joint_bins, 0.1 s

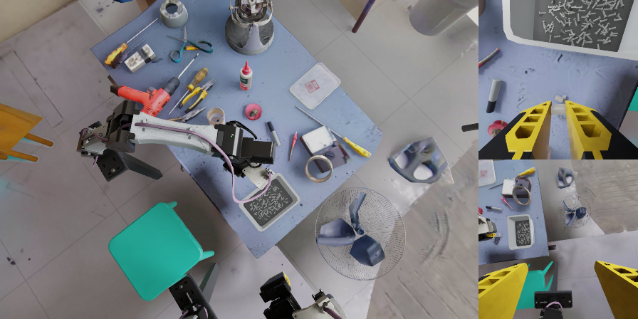R joints -13 78 98 -83 -6 -11, 278 -356 304, 47 0 -88, 0 -100 0, 94. L joints -41 135 122 -65 4 36, 378 -29 73, 11 -19 -98, -97 -24 -6, 19. Camera 279 -132 903, 11 16 -98, 83 -56 0

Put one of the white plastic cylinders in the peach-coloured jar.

128 128 128 128 128 128 255 133 122 122 126 127 124 38
